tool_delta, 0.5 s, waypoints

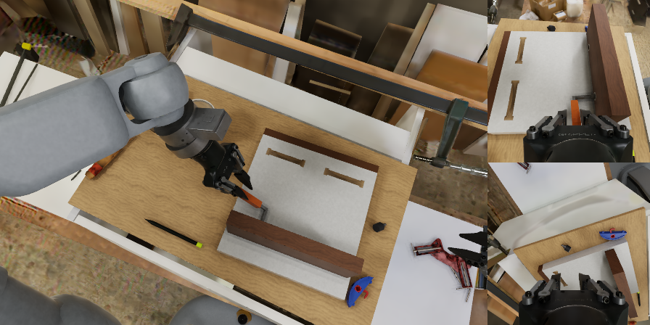R 352 590 93, -36 85 38, -73 0 -69, 29. L 8 690 211, 48 84 -24, -37 -5 -93, 22. Camera 1161, 0 93 37, 100 0 0

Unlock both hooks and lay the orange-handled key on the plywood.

R500500500500500500501 L491500503497543497501
